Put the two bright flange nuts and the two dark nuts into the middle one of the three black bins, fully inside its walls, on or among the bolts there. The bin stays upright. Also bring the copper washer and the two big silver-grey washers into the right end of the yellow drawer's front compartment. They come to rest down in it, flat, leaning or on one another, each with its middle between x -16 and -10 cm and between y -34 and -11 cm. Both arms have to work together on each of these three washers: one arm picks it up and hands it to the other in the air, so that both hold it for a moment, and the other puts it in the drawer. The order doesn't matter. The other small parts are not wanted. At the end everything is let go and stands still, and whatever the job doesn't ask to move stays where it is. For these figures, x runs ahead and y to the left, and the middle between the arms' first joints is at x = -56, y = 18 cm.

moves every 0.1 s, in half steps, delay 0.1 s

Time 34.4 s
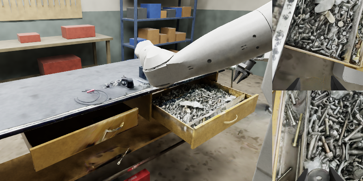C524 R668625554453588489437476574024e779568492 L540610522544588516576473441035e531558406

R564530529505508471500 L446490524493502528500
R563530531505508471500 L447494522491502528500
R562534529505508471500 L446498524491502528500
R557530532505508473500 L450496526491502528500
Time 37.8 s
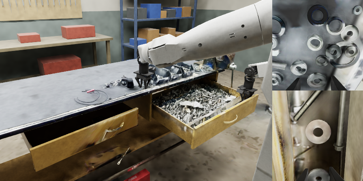C524 R696666566500600499443501582027e770574496 L517625532499600500580501440034e536552427

R496498503 L502508498500500500490
L502506498500500500490
L502506498500500500490
L500506498500500500490
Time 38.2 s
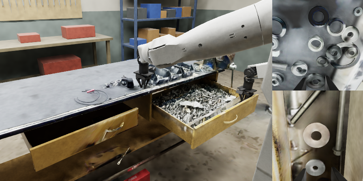C524 R695666566500600500442500582029e769575496 L517625532500600501580501440021e536552427

L500506498500500500490
L502504498500500500495
L502504498500500500495
R500450500 L500472498500500500495
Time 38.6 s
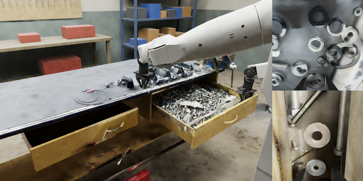C524 R695666566500600499442501582029e770573496 L517625532500600501580501440021e535551427

R500402500 L500440498500500500505
R499418504 L498446500
R509464515 L489456508
R508502500 L494472509
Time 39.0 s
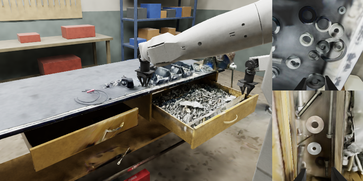C524 R695651569500600500443499582029e774569498 L519620532500600501580501439021e534550426

R500514488 L496486503
R499508494 L498490500
L498490500
L498492500
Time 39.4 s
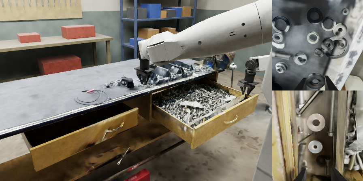C524 R695653566500600499442501582029e774569498 L519619532500600501580501440021e534549426

L496494501
L498496500
hold
hold
